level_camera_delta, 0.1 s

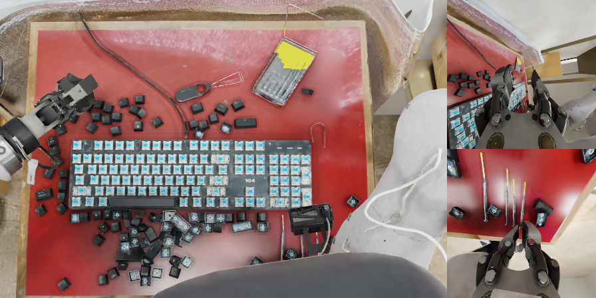R 171 988 12, 3 98 19, 99 -6 16, 5. L -215 827 292, 68 20 70, 40 -91 -13, 35. Camera 1005, 0 97 22, 100 0 0

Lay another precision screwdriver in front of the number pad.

R498500504501500500495 L500500500500500500501
